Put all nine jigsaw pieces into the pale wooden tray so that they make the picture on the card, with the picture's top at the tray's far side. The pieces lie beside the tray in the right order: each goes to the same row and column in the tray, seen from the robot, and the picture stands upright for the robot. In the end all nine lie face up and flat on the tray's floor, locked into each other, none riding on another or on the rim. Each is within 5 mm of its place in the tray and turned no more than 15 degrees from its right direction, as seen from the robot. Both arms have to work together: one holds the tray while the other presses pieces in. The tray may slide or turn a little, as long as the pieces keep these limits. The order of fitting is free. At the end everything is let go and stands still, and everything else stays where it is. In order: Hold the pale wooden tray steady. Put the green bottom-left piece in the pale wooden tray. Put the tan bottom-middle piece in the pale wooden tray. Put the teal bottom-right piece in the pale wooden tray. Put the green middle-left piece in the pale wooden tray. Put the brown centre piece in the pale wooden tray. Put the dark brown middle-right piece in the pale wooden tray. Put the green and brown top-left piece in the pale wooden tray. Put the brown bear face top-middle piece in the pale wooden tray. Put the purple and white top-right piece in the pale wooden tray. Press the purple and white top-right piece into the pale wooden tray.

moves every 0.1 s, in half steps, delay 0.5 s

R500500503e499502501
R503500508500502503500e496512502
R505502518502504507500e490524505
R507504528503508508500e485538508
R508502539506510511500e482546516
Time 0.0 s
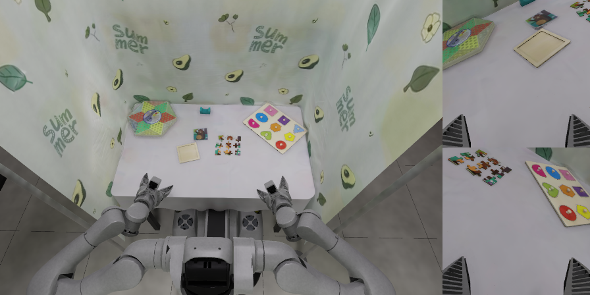C556 R557773381499566575587464533119e613735270 L427772387503566575589533468119e364714270

R502498551506508514500e477554522
R497498557506508517500e473560532
R489494566509508517500e469562543
R478494572509504517500e464564551
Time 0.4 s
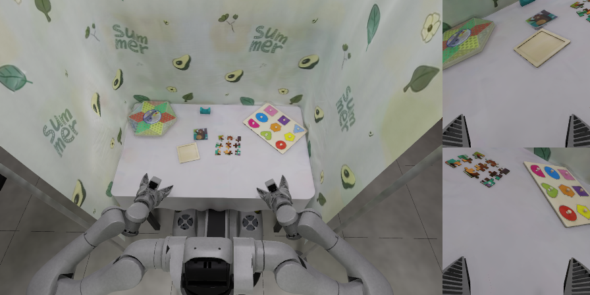C556 R557773384498566575589467531119e612739271 L427772387503566575589533468120e364714270

R465492574509502517500e461562564
R451488577508500515500e460556574
R440482578509496514500e457548583
R430474580511492512500e456540584
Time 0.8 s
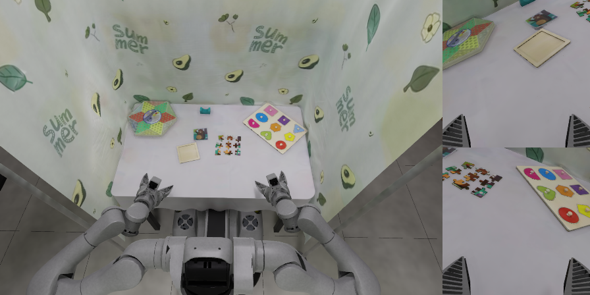C556 R556775393496564577594476526119e607749276 L427772387503566575589533468120e364714270

R419474572509490511500e455532586
R415470566509488508500e459522587
R416466559510488504500e460514583
R420468549507488501500e464508578
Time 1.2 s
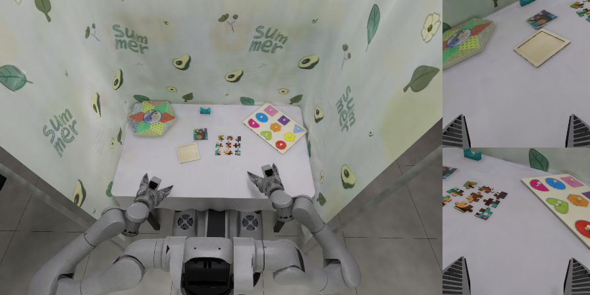C556 R546777406489560579596486525119e600761288 L427772387503566575589533468120e364714270

R430468542508488500500e469502569
R439470534508490500500e476498554
R453480522504492498500e481496542
R475484515e489496527
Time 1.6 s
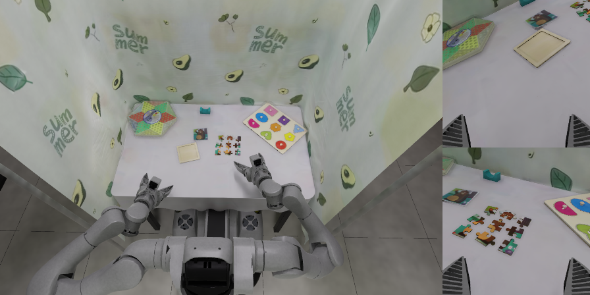C556 R529774419478555580594491532119e591767304 L427772387503566575589533468120e364714270

R489492506e495498512
R496500499
R497502497
R497502497
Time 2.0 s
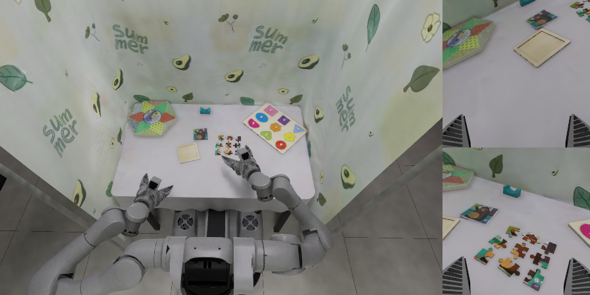C556 R515770425472552581592489539119e586768315 L427772387503566575589533468120e364714270

R497504497
R497502497
hold
hold
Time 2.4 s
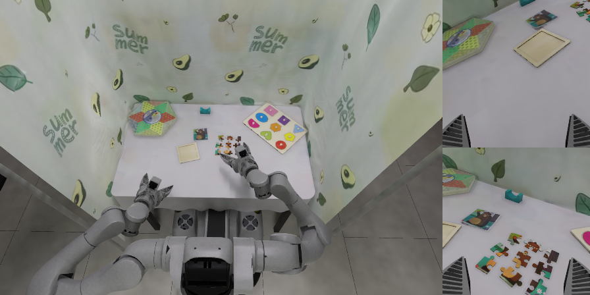C556 R513768427471552581591489540119e584768319 L427772387503566575589533468120e364714270

hold
R493504502e500500503
R479508505496494502500e498494517
R467510516490490502500e496484540
R453516519485488502500e493472561
R446512524483486501500e491462575
R448508528482486499500e491450584
R452504529479486497500e492438590
R463496532478488494500e492426590
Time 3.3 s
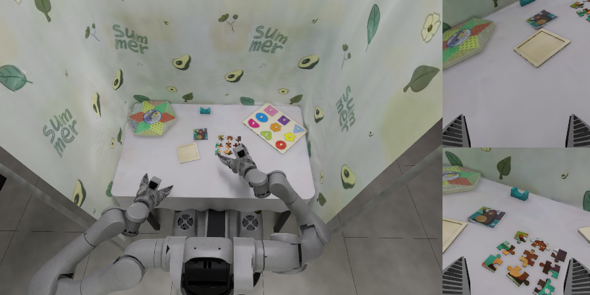C556 R509770427468554578590490543119e584767321 L427772387503566575589533468120e364714270

R481486536483492492500e491420584
R496480537484498491500e495416574
R504476534484500491500e496416564
R518466540487504494500e497420554
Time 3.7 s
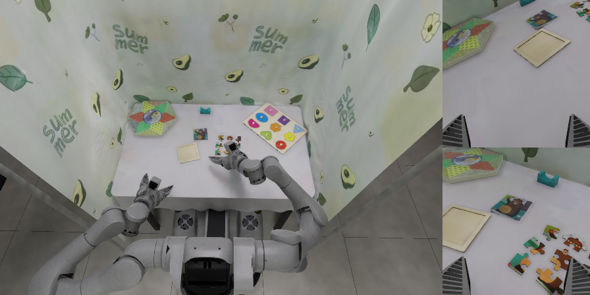C556 R497777429460566564584498554119e582759335 L427772387503566575589533468120e364714270

R520466537491506495500e499430540
R518472527494504495500e499446528
R512476522e498466517
R505486513e499484507
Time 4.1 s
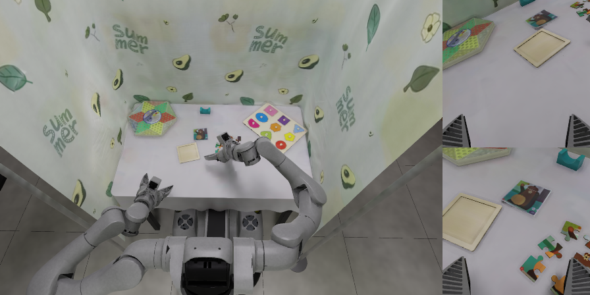C556 R492779432461578549580503560119e581744350 L427772387503566575589533468120e364714270

R500496503
hold
hold
hold
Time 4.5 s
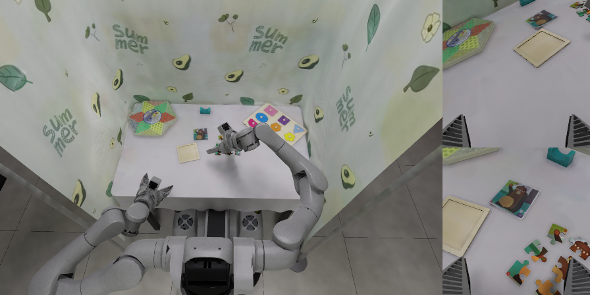C556 R495775437465583544582504557119e580732357 L427772387503566575589533468120e364714270

hold
R501504501500504500460 L511508521502504491460
R501510501499506499460 L522514541505510486460
R499514499497516500460e518480498 L527516562509512478460
R497514500497524500460e535450500 L532520575510512474460e508540497
R503502511501532499465 L535518580511514470460e503522506
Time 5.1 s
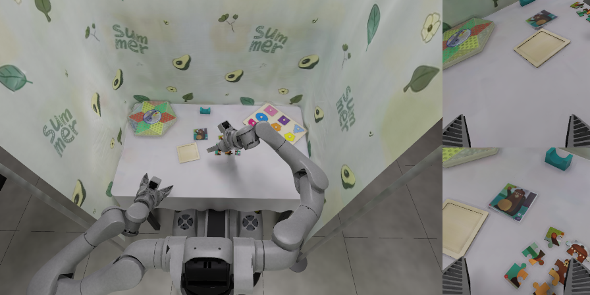C556 R495774438465583544582504557119e580731358 L427772387503566575589533468120e364715269

R505494518504536498488 L539526576510516471460
R501490520504538498500 L538528575510514471474
R497486521504540498500e483370525 L536520579511514473500
R490480523506538500500 L524512565510512477500
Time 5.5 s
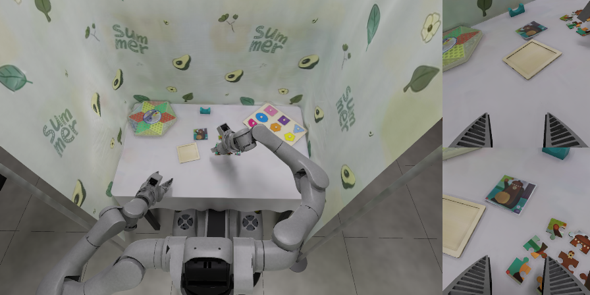C556 R495779436469585544586504551053e582728358 L432776396516562577589524462054e365723268

R485478522507536498500 L515504552510510483500
R488494511503532497500e435412524 L507500528507506490500
R486490512503530497500 L499494513
R488490511504522498500 L499496504
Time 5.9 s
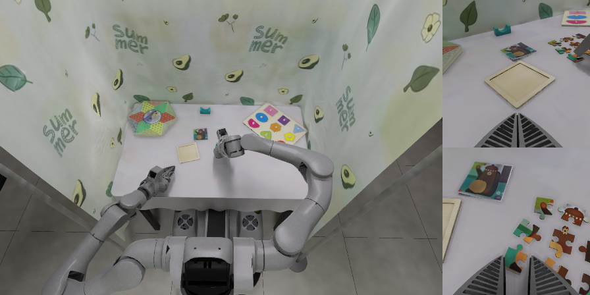C556 R497786435484587547596503527029e585711360 L441783411537551577588507453000e366727272

R493500505501514499500
R499502501500508500500e478478504
Re487484502
R494494503
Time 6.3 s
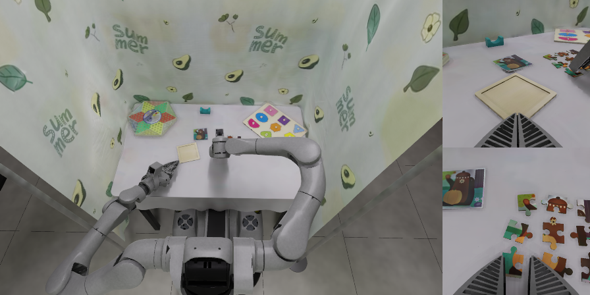C556 R497787437499587549600501501029e576692365 L444785419547543577585500448000e366730278

R494498500
hold
hold
L511508494
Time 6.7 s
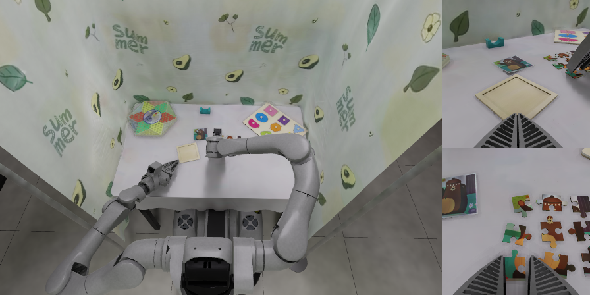C556 R496787437504587549600500492029e570687367 L444785419547543577585500448000e366730278

L522518488
L521518495
L516516503
L502504513
L491498519
L490498517
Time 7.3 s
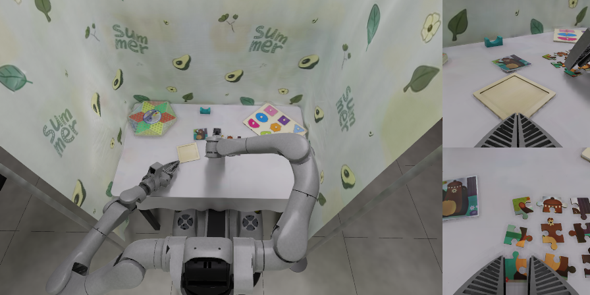C556 R496787438504587550600500492029e569686367 L446786418547543577585500447000e366730279

L492498517
L492498517
L491498516
L495498509
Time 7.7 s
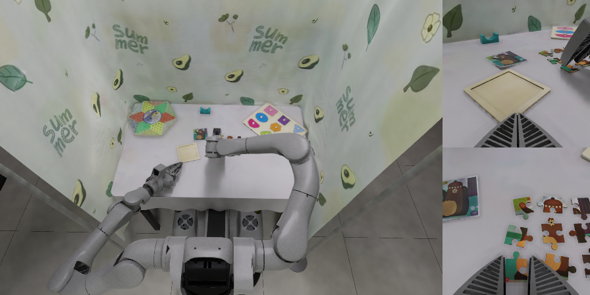C556 R496787438504587550600500492029e569686367 L448789419547543577585500447000e366732281

hold
L500484497
L498470493
L500484492
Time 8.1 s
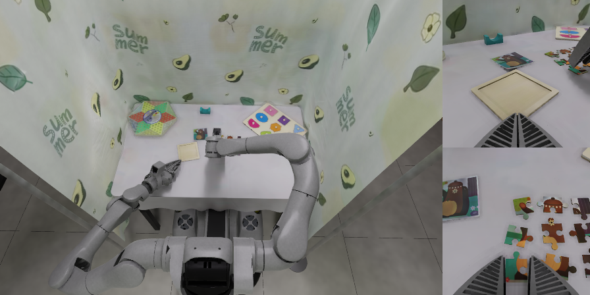C556 R496787438504587550600500492029e569686367 L446789422547543577585501448000e366732283

L501502490
L500504494
L500504497
L500504497
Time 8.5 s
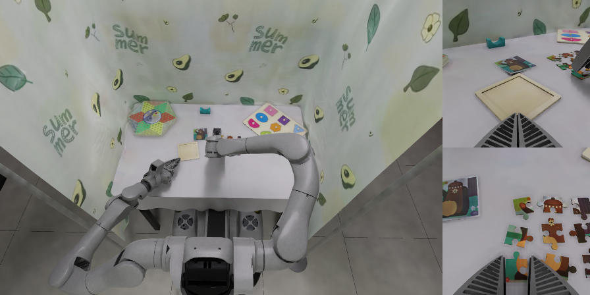C556 R496787438504587550600500492029e569686367 L445786423547542578585501448000e365731283

L500504497
hold
hold
hold
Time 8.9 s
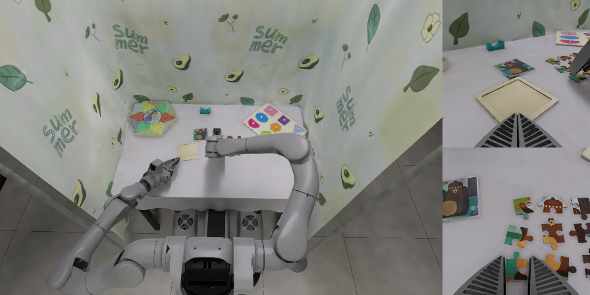C556 R496787438504587550600500492029e569686367 L445784423547542577585501448000e365730282

R499504504 L496508507
R498506511500500497500 L494516516
R499508510e482484502 L494510516
R500510506e484480499 L498502511
R506504508 L500502506
R506504505 L499500504
R507506501 L497502503
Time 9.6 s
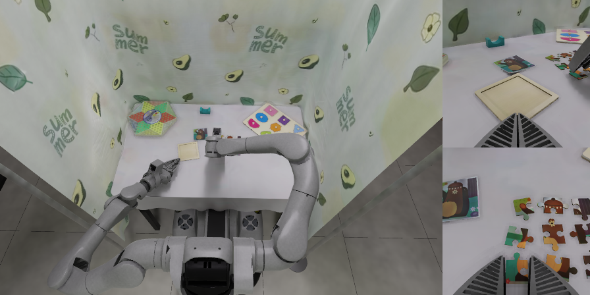C556 R495787439504586550600500491029e569686367 L445787423547543577585500448000e365731283

R507508501 L499504501
R507508501
R507506501e496488499
R507504501e496486499
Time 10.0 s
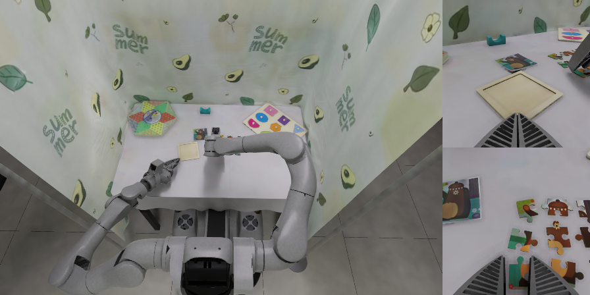C556 R494788440504587550600500492029e566685367 L445788424547543577585500448000e365731284

R507502501
R507504501
R507502501
R507502501
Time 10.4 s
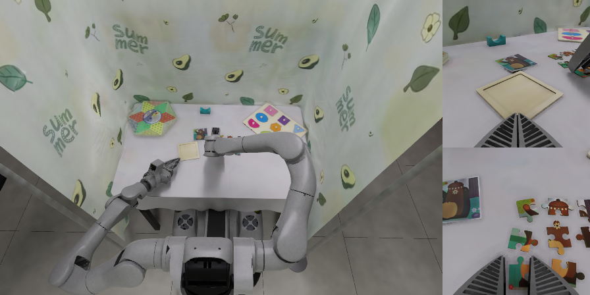C556 R494789440504587550600500492029e566685367 L445788424547542577585500448000e365731284

R506502500
R506502500
R506502500
R506502500
R506502500
R506502500
R506502500
R506502500
R506502500
R506502500
R507498501
R510494501
R506496500
hold
R501502499
R501504499
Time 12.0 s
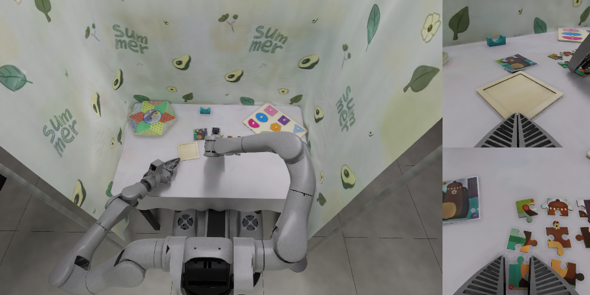C556 R495789440504587550600500492029e565684367 L445788424547542577585500448000e365731284

R501504499
R501504499
R501504499
hold
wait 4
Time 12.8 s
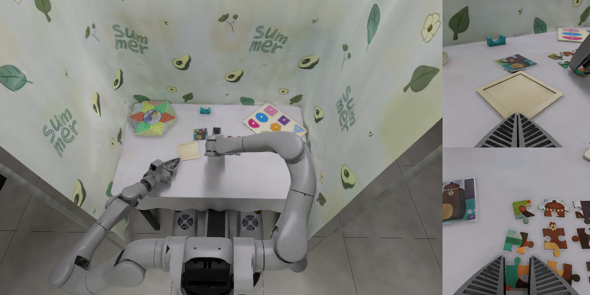C556 R496789440505587550600499491029e566683367 L445788424547542577585500448000e365731284

R500500500500500500495
R500500500500500500495
R500500500500500500494
R500500500500500500494
R500500500500500500494
R500500500500500500494
R500500500500500500495
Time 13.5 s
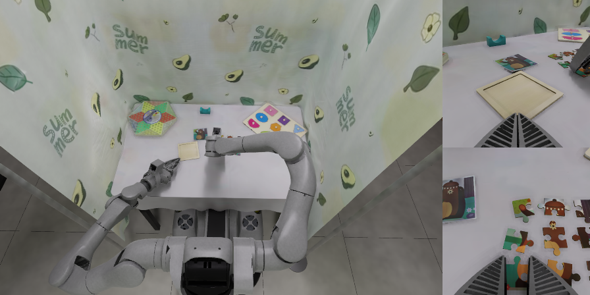C556 R496789440505587550600499492025e566683367 L445788424547542577585500448000e365731284

R500500500500500500507
hold
hold
R500492500
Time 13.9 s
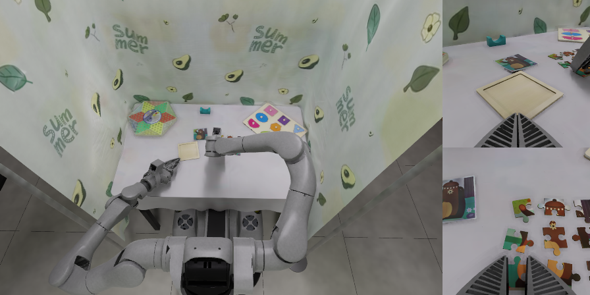C556 R496789440505587550600499492021e566683367 L445788424547542577585500448000e365731284

R500486500
R476476497500498500500
R453468492499496501500
R410472489499488501500
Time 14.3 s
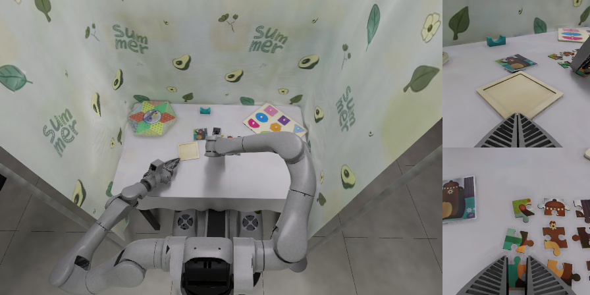C556 R496789440505587550600499492021e565683367 L445788424547542577585500448000e365731284

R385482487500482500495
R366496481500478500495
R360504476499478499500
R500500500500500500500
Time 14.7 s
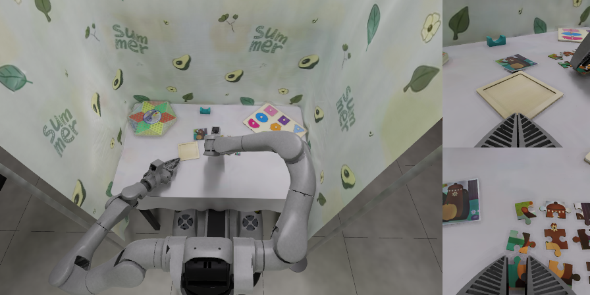C556 R494786440504587550600499493019e563682367 L445788424547542577585500448000e365731284

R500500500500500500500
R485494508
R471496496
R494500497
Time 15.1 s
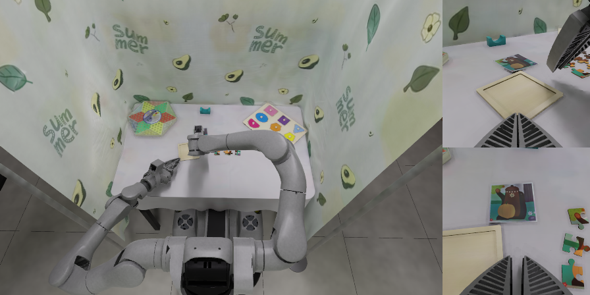C556 R471782438498586551600499505012e552683369 L445788424547542577585500448000e365731284

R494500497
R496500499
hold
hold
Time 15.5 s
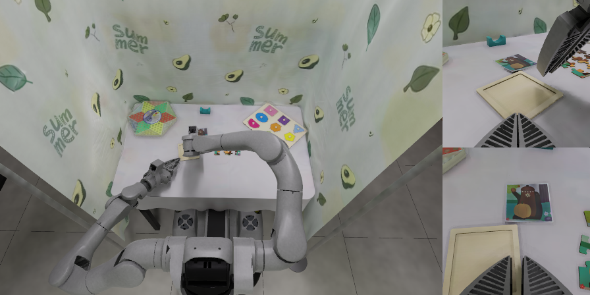C556 R468782438498586551600499507012e548684369 L445788424547542577585500448000e365731284

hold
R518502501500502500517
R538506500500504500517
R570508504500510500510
